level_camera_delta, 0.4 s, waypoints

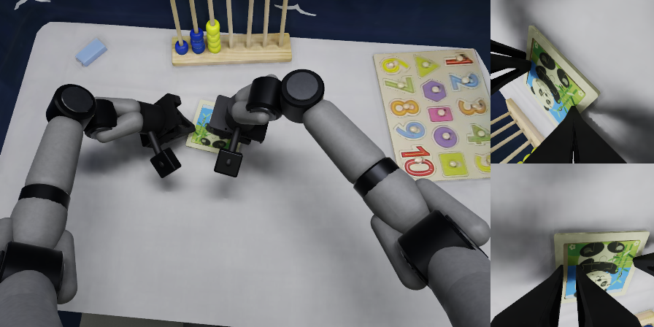R -26 755 321, -15 99 5, -96 -16 23, 14. L -116 762 342, 62 76 18, -73 65 -21, 0. Camera 777, -1 94 33, 100 1 0

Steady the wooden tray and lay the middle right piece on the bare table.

R498507500502500501500 L498512492498500503500
